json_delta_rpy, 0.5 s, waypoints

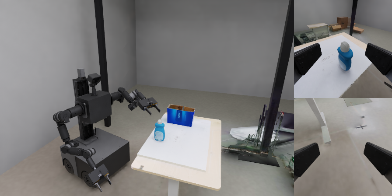R 616 -404 -286, 72 -1 -70, -4 -100 -3, 86. L 763 73 234, 88 -31 -35, -34 -94 -1, 86. Base. Camera 1591 -1187 911, -55 76 -34, 81 59 0

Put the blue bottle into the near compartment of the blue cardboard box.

{"right": {"position": {"x": -0.1, "y": 0.2, "z": -0.1}, "rotation": {"roll": -0.1, "pitch": 0.0, "yaw": 0.0}}, "left": {"position": {"x": 46.4, "y": -22.4, "z": -38.0}, "rotation": {"roll": 0.0, "pitch": -0.2, "yaw": -0.5}, "grip": 0.87}}
